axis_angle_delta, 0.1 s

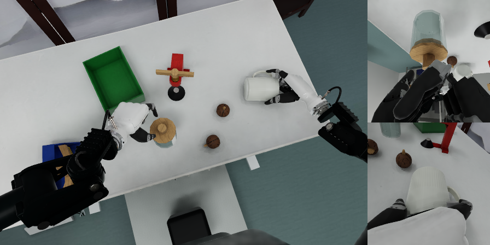R 440 -369 49, 32 78 -54, 95 -26 18, 90, tips -18 115 191, -9 204 182, -25 143 149, -46 147 143, -68 151 138. L 386 16 141, -23 -60 -76, 94 -35 0, 51, tips 43 108 189, 43 193 192, 49 130 148, 69 135 140, 89 138 129. Camera 191 -17 810, 26 -7 -96, -26 -96 0

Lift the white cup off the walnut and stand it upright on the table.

right position: -0.2 0.1 -0.4; rotation: -0.23 0.91 0.35 0.4; gripper: 6.1; thumb: 0.0 0.2 0.0; index: 0.0 -0.1 0.0
left position: 0.0 0.0 0.0; gripper: 4.8; thumb: 0.0 0.0 0.0; index: 0.0 0.0 0.0
